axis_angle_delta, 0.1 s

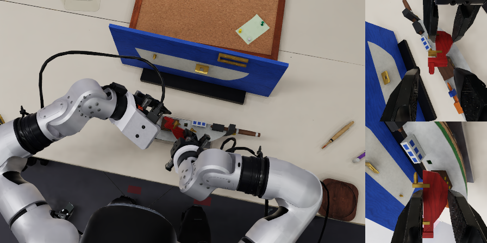R 263 -20 140, 59 23 -77, -78 42 -47, 24. L 279 30 191, 12 -64 -76, -78 41 -48, 34. Camera 82 -54 940, 26 5 -96, 20 -98 0

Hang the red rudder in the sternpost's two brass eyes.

right position: 0.0 0.0 0.0; gripper: 0.0
left position: 0.0 -0.4 -1.0; rotation: 0.93 0.30 0.21 0.5; gripper: 3.5
